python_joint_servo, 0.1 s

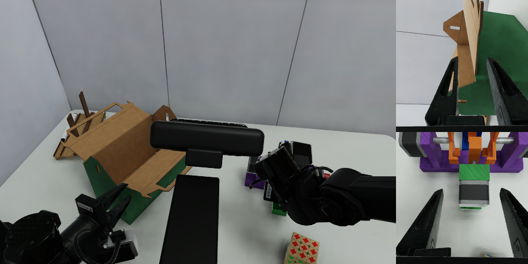R joints 50 84 -47 15 -39 41, 261 -187 111, 76 -7 -64, -10 -99 -1, 58. L joints -95 72 0 -69 73 78, 153 160 162, 94 -34 -8, -13 -14 -98, 29. Camera -154 -37 593, 77 10 -63, 13 -99 0
right.servo_j([0.867, 1.472, -0.816, 0.268, -0.684, 0.724])
right.gripper.move(0.058)
left.servo_j([-1.663, 1.252, -0.008, -1.204, 1.283, 1.355])
left.gripper.move(0.029)

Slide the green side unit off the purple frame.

right.servo_j([0.865, 1.483, -0.812, 0.262, -0.688, 0.724])
left.servo_j([-1.667, 1.242, -0.020, -1.188, 1.289, 1.350])
left.gripper.move(0.030)
